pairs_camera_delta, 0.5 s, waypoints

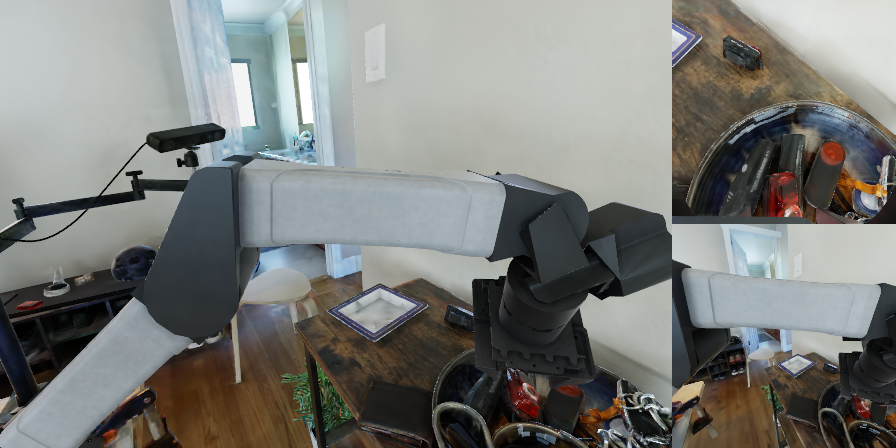R 225 185 391, 32 54 78, 93 -3 -36, 57. Camera 410, -8 -95 -31

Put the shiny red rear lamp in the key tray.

position x=+3 y=+20 z=+9 rotation rx=-0.6 ry=+0.2 rz=+1.8 grip=-1
